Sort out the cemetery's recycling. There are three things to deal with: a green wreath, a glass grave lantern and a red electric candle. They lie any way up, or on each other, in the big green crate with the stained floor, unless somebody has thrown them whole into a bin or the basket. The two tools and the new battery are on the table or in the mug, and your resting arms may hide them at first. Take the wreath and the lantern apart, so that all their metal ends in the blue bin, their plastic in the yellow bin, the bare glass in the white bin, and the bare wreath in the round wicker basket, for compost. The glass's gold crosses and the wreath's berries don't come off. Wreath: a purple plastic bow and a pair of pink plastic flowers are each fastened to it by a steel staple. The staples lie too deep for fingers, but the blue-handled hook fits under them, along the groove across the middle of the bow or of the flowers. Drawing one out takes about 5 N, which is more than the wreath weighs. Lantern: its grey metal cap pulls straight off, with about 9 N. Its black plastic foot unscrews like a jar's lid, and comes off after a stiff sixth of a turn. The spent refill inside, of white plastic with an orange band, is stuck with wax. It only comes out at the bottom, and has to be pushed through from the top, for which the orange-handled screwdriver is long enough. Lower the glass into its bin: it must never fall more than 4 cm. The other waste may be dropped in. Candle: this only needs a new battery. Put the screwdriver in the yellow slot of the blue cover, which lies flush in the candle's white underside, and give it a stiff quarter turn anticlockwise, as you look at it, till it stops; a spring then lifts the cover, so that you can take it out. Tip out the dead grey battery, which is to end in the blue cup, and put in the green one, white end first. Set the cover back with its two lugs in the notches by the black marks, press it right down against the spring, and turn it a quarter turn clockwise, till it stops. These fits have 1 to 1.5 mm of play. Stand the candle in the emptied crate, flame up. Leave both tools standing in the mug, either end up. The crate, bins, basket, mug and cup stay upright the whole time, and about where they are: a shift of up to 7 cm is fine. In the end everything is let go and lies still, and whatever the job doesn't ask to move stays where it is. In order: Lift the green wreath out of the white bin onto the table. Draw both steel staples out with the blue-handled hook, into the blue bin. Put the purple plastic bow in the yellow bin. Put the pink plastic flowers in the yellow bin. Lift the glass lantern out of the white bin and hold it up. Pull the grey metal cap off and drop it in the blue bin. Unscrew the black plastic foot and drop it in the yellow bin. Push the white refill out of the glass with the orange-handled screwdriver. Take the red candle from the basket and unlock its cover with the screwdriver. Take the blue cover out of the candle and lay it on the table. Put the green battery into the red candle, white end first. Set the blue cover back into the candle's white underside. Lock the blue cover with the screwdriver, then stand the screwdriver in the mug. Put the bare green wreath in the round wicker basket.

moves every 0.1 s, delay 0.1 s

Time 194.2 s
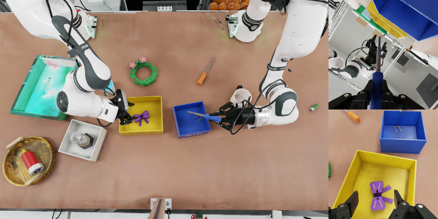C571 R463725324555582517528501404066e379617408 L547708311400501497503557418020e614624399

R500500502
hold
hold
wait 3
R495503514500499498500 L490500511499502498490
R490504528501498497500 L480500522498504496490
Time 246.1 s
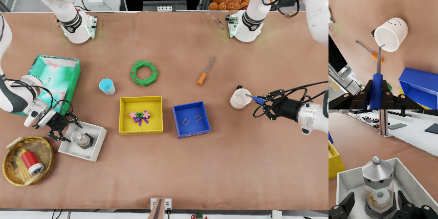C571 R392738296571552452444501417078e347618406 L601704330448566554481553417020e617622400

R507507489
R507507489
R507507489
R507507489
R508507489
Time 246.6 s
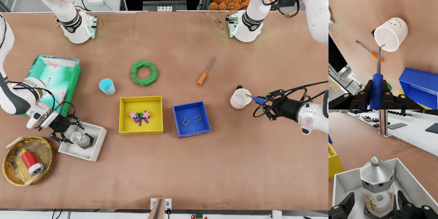C571 R395740295571552452444501417078e348619405 L601704330448566554481553417020e617622400

R508508489
R507507490
R505506491
R503504492
R502503493
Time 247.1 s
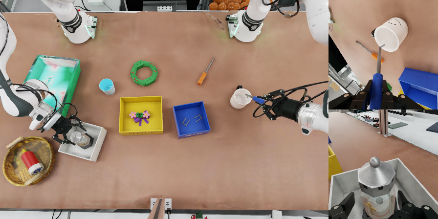C571 R397742293571552452444501417078e348621403 L601704330448566554481553417020e617622400

R502502493
R502502494
R502502494
R502503494
R502503494
R502503494
R502503494
R502502494
R502502495
R501502496
R500502497
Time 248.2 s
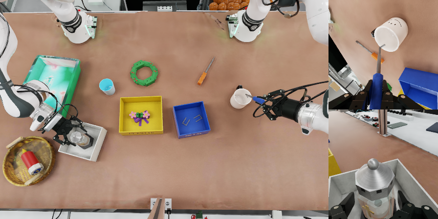C571 R397742292571552452444501417078e349622403 L601704330448566554481553417020e617622400

R499501498
R498501498
R498501499
R498501499
R498501499
R498501499
R498501499
R499501499
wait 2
L500509501
L500517503
L500525505
L501530507
L501532507
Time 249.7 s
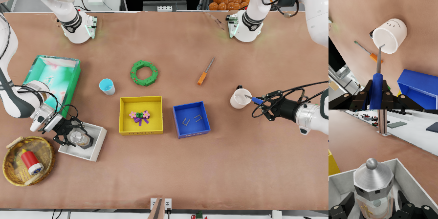C571 R397742292570553452444500417078e349622402 L600708330448566554482553417020e617622400

L502533507
L501533507499503501490
L501533506499503501490
L501532506499503500490
L501529505499503500490
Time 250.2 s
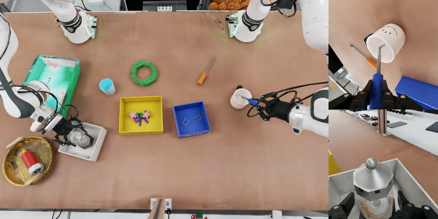C571 R397742292570553452444500417078e349622402 L601719333447565554482554418020e617623399

L501522503498503500490
L501518502498502501490
L501516502
L501514502
L501515502
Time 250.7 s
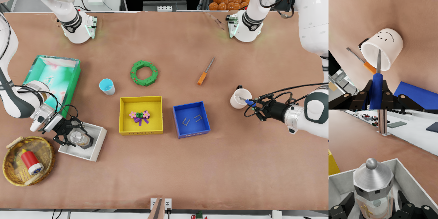C571 R397742292570553452444500417078e349622402 L601725335447566554483554417020e616624399

L500515501499503500490
L500512500499503500490
L500513500499503500490
L501513500499503500490
L501511500498503501490
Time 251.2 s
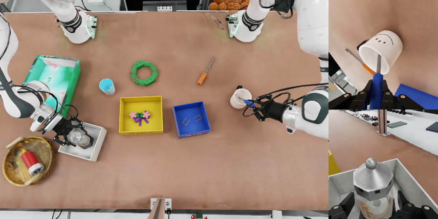C571 R397742292570553452444500417078e349622402 L600728335447566554483554418020e616625398

L501509500498503501490
L501507500498503501490
L501506499
L501506499
L501506499
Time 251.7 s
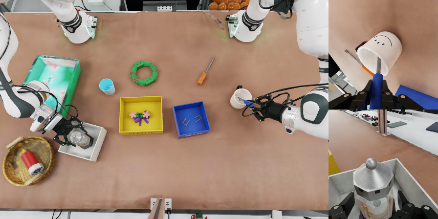C571 R397742292570553452444500417078e349622402 L600729336447566554482554417020e615625398

L501506499
L501506499
L501505499
L501504499
L502502499
L502500498
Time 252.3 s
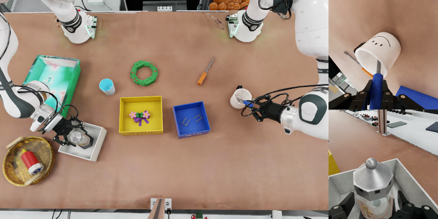C571 R397742292570553452443500418078e349622402 L600731336448566554480552417020e615626397

L502499498
L502498498
L502499498
L502499498
L501499498
L501499499
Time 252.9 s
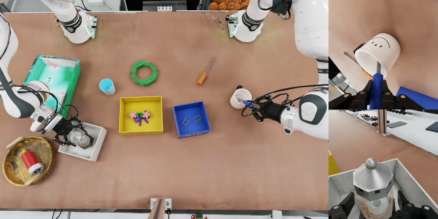C571 R397742292570553452443500418078e349622402 L601731336448566554480552417020e615626397

L500499499
hold
hold
L501499499
L501499499
L501499499
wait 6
R500500500500501500460 L500500500501500500522
R499500500500501500460 L500499500501500500522
R499500500500501500460 L500499500501500500522
R500500500500501500460 L500499500501499500514
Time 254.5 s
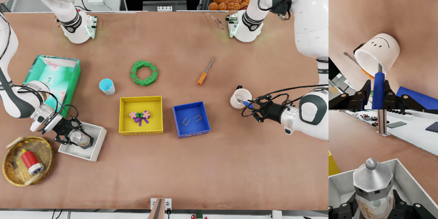C571 R397742292570553452443501418058e349622402 L601731335448566554480552417033e614626397

R500500500500500500460
R500500500500500500460
R500500500500500500460
hold
hold
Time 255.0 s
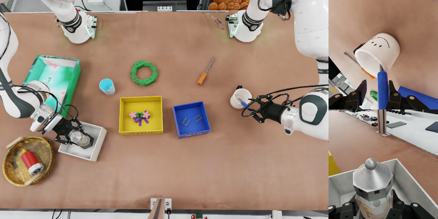C571 R397742292570553452443501418055e349622402 L601731335448566554480552417041e615626397

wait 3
R500487500 L505489495
R500475500 L510479490
R500456500 L515465483
R500437501 L519456477499500499500
R502424503 L507455478496501498500
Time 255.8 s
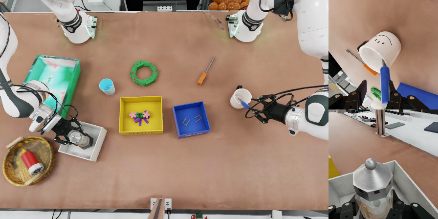C571 R397739290570552451442502419055e350621403 L603725333447565554481553417041e616626397

R504418508499498502490 L495458480493502497500
R513430515499496503490 L476466488491502496538
R520445521500494504490 L463470495490502495538
R524461523500494504490 L459476499489501495538
R533474524500492505490 L457479503488501495525
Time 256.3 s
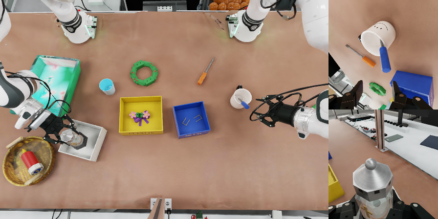C571 R400717288570552451443500418055e353611412 L598711325449570549481547414060e616623399

R539482524500491506490 L458481507488500496512
R541485522500491507490 L461482510489500496500
R544486521499491508490 L462482511488500496500
R544485520499491508490 L462482511488500495500
R543484519498492508490 L463483511488501495500
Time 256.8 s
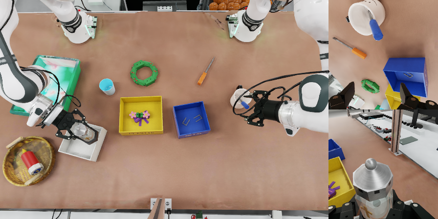C571 R415714294573554459452498412055e358609415 L580704323452578540482535408079e609615408

R542483518498492508490 L462483511488501495500
R542483517497492508490 L462483510488501495500
R541483515497492508490 L463484510488501495500
R542482514497492508490 L463483510487501495500
R543482512497492508490 L462483510487502495500
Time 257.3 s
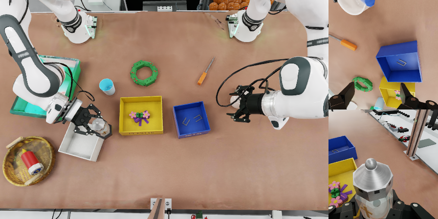C571 R433713300574559466462495408055e363608415 L564698322455585529483523404079e605609417

R543481510497492508490 L462483510487502495500
R544482509497492507490 L462482510488502495500
R545482509496492507490 L462482509487501495500
R544484508496492506490 L463482508487501495500
R545485506496492506490 L462482507487502495500
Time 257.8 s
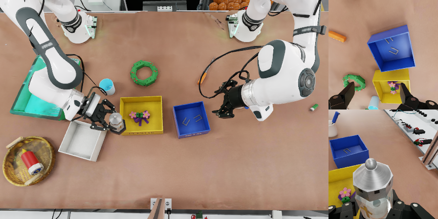C571 R450711306573564474473492404055e369608416 L547691321459590517483511402079e603605424

R546486505496492506490 L462481507487502495500
R546487503496493506490 L463481506487502495500
R547488502496493506490 L462480505487502495500
R547489502496493506490 L461479504486502495500
R546489501496493506490 L461478502486502495500
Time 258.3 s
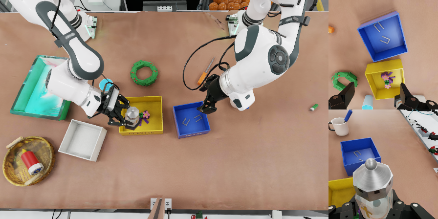C571 R467709311571568481485489402055e375610415 L531686322464593505483499402079e600603428

R546489501495493506490 L460477501486502496500
R547488500495492506490 L459476500486502496500
R547488500495492505490 L460476498486502496500
R546487500496493505490 L463481497487502496500
R542488500496493504490 L468486496489502496500
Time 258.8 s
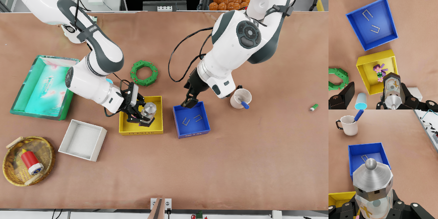C571 R484708315568572487496486401055e382613414 L515679323467594493481486403079e596603432

R537488500497494504490 L474491494490501496500
R531488499497494503490 L478495492491501496500
R524488497497495503490 L482496492492501497500
R515488495497497502490 L485501492493501497500
R508489493497498502490 L489504492494501498500
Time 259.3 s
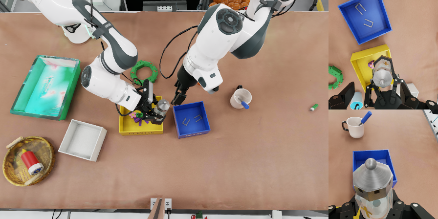C571 R496707318567574491503485401055e388617412 L507677323469594487481480404079e593604432

R504489493 L491505492495501498500
R502489494 L492506493495501498500
R502489495 L491505494496502498500
R503489496 L491505494496502499500
R503489496 L491504494496502499500
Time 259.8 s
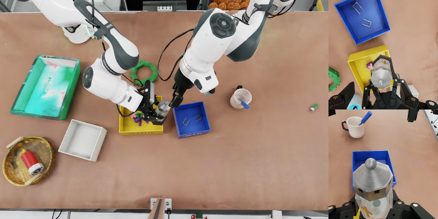C571 R497707317566574491504485401055e389618412 L505680322470594486481479404079e591606431

R503489496 L492501494496501499500
R503490497 L493498495496501500500
R502493498 L493496496496501500500
R500496500 L494495496496502500500
R498499501 L494495497496502500500
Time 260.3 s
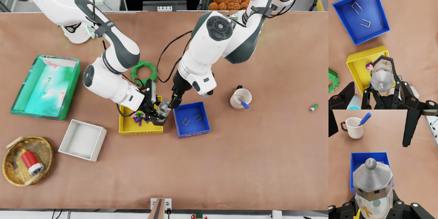C571 R498705316566575490505483402055e389618412 L505682321471595485481479404079e590606431

R497500501 L494496497496502500500
R497500501 L494496497496502500500
R498500501 L494496497496502500500
R498500501 L494496497496502500500
R498500501 L494496497496502500500
R498500501 L496497498497502499500
R498500501 L499498498
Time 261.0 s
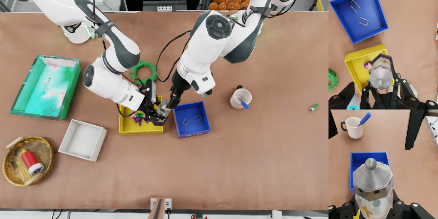C571 R498705316566575490505483402055e389618412 L503681321470594484480477405079e590607431

R498500501 L501499499
R499500502 L502499498
R499500502 L502499498
R499500502 L502499498
R499500502 L502499498
R499500502 L502499498
R499500502 L502499499
R499500502
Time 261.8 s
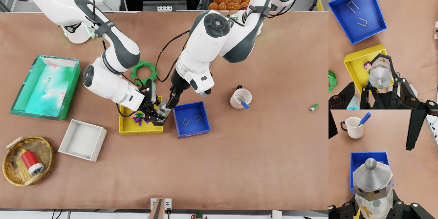C571 R498705316566575490505483402055e389618412 L503681320471594483479476405079e590607431

R499500502
R499500502
R499500502
R499500502
R499500502
R499499501
L499502499499503500500
R499498501 L499504499498507499500
L498507498496510498500
L498509497496512498500
L497511496496512498500
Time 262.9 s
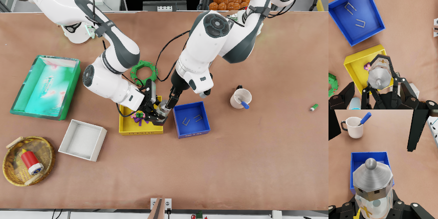C571 R498705316565575490505483402055e389617412 L503682320471594482473474407079e590607431

L497512496496513498500
L496512496496511498500
L496511496496510498500
L496509497497507499500
L497509497498506499500
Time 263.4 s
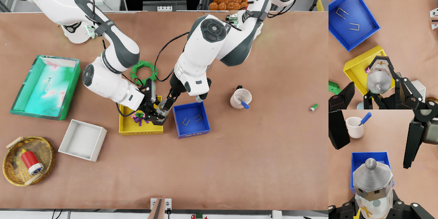C571 R498705316565575490505483402055e389617412 L502685319471594482461471412079e589608429

L497509496498505500500
L498508496499504500500
L497509496
L496510497
L495510497
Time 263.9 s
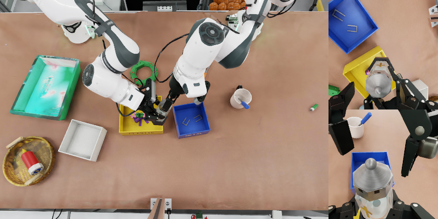C571 R498705316565575490505483402055e389617412 L502688319471594482457471414079e588609429

L494510497
L494510496
L494509496
L494510496
L494510496
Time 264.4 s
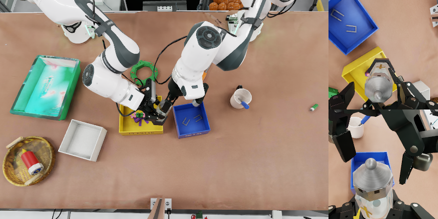C571 R498705316565575490505483402055e389617412 L501691318472594482457471415079e587610428

L494509497
L494506497
L495504498
L495502498
L495501499
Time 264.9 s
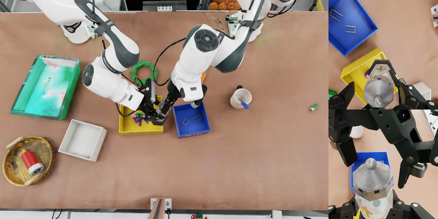C571 R498705316565575490505483402055e389617412 L501693318472594482457471415079e586611427

L495501499
L495501499
L495501499
L496502499
L496502499
L497502499
L497501499
L498500499
hold
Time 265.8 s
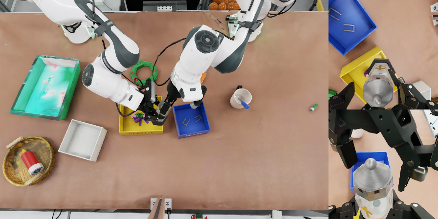C571 R498705316565575490505483402055e389617412 L500693318471594482456470415079e586611427

L499500499500500500460
L499500500500500500460
L499500500500500500460
L499501500500500500460
L500501500500500500460
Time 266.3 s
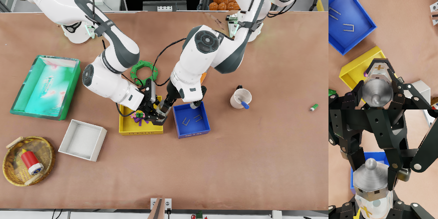C571 R498705316565575490505483402055e389617412 L500693317471594482456470415050e586611427

L500501500500500500460
L500501500500500500460
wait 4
L502494502
L504487503
L506480504
L508473506
L511467508
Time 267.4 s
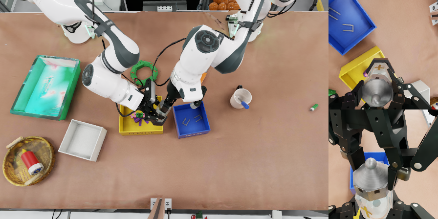C571 R498704316566575490504483402055e389617412 L500692317471594482456470415050e586611427

R500503501 L512462509
R499506500 L514458510
R497510500 L514455510
R496513499 L515452511
R496513499 L516451511
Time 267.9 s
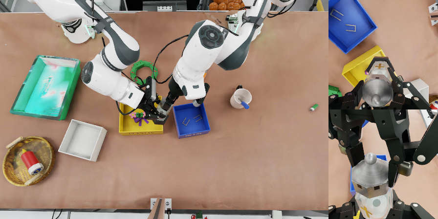C571 R498702317566574489504482402055e389616413 L501686318470594483456470415050e588609428

R499509498 L515464511
R500502496 L514480510
R501499495 L511492509500499497490
R501498495 L510497508501499497490
R501498495 L510498508501499497490
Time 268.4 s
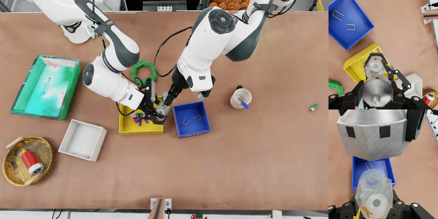C571 R497705317565575490504484401055e389617412 L502676319468593482456469416050e591606430

R501498495 L510498507501499497490
R501498495 L510498507500499497490
R501498495 L510498507500499497490
R501498495 L510498507500499497490
R501498496 L510498507500499497490
R502499497 L510498507500499497490
R502500499 L509498507
R503501500 L508497508
R503501500 L506497507
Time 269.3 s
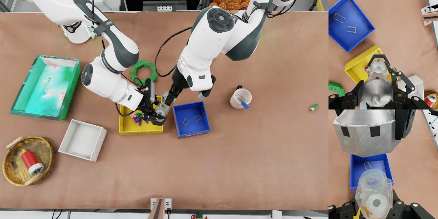C571 R497704316565575490504483401055e389617412 L504676319470594481455469416050e591606431

R503501500 L505498506
R503501500 L504499505
R503502500 L504499504
R503502501 L503499504
R502502501 L503498504
R502502500 L503498504
R502502500 L503498504
R502501500 L503498504
R502501500 L503498504
